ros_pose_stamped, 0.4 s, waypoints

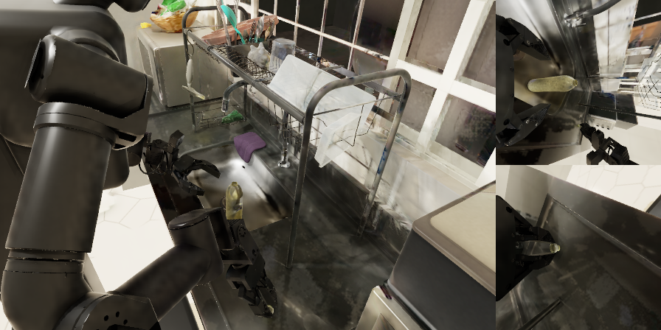R 241 -344 34, 31 -36 -88, 77 64 1, 25. L 281 117 56, 59 -74 -31, -78 -63 2, 102. Camera 16 -685 768, 35 72 -59, 90 -44 0
right_pose: {position: {x: 0.2414, y: -0.3440, z: 0.0336}, orientation: {x: 0.411, y: 0.879, z: -0.100, w: 0.221}}
right_gripper: {position: 0.0246}
left_pose: {position: {x: 0.2806, y: 0.1170, z: 0.0557}, orientation: {x: 0.734, y: -0.343, z: 0.525, w: 0.258}}
left_gripper: {position: 0.1024}

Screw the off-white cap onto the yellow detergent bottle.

right_pose: {position: {x: 0.2485, y: -0.2979, z: 0.0831}, orientation: {x: 0.424, y: 0.890, z: 0.036, w: 0.163}}
right_gripper: {position: 0.0000}
left_pose: {position: {x: 0.2722, y: 0.1181, z: 0.0938}, orientation: {x: 0.745, y: -0.331, z: 0.471, w: 0.338}}
left_gripper: {position: 0.0745}
